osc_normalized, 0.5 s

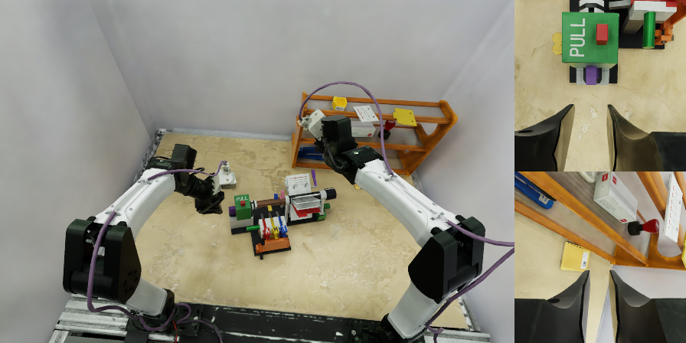R 485 -177 263, 87 -20 -45, 25 -61 75, 20. L 306 192 136, 17 -69 -71, -97 -25 1, 34. Camera -83 53 819, 62 4 -79, 8 -100 2

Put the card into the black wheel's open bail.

[0.058, -0.141, 0.217, -0.402, -0.372, 0.166, 0.42, 0.000, 0.000, 0.000, 0.000, 0.000, 0.000, 0.24]
